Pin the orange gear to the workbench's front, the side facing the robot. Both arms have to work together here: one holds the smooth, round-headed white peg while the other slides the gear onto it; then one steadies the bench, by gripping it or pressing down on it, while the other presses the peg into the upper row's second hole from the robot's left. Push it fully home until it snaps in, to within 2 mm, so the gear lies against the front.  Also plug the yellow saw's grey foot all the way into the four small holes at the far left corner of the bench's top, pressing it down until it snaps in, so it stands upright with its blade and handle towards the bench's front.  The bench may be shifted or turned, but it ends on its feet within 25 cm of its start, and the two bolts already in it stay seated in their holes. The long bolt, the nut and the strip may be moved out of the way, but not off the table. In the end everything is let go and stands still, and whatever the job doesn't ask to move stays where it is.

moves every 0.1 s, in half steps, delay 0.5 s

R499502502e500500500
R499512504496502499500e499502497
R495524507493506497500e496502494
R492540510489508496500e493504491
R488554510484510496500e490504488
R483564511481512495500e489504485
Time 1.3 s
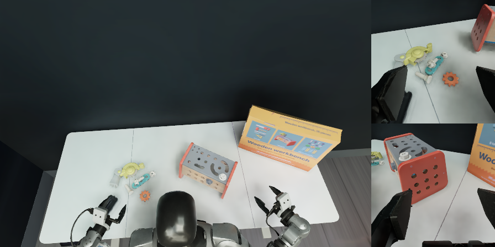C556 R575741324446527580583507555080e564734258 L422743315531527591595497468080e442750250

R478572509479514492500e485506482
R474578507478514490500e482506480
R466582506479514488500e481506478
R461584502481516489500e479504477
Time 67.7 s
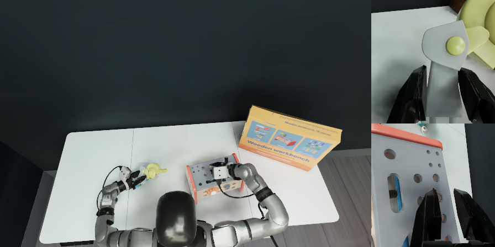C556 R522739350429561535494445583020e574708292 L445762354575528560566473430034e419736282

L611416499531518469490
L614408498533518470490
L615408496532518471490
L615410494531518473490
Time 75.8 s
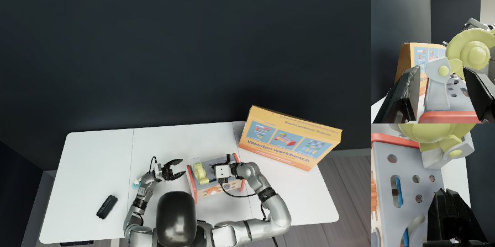C556 R523734350429561536495445584002e574704290 L494727349588458522525501403049e439750293

hold
hold
hold
hold
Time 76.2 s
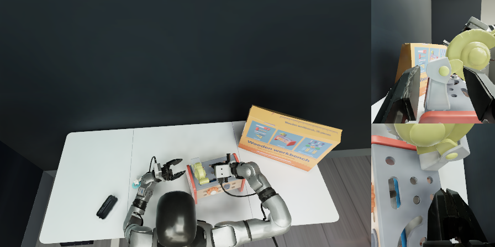C556 R523733350428560536495444583002e574704290 L493727349588458523525501403049e439750293

hold
hold
hold
hold
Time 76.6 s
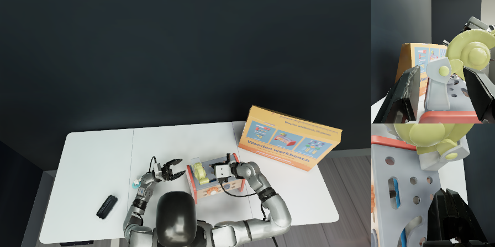C556 R523733350428560536495444583002e574704290 L493727349588458523525501403049e439750293

hold
hold
hold
hold
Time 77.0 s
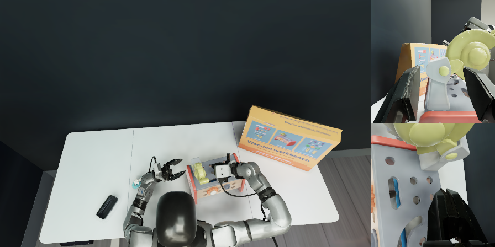C556 R523733350428560536495444583002e574704290 L493727349588458523525501403049e439750293

done
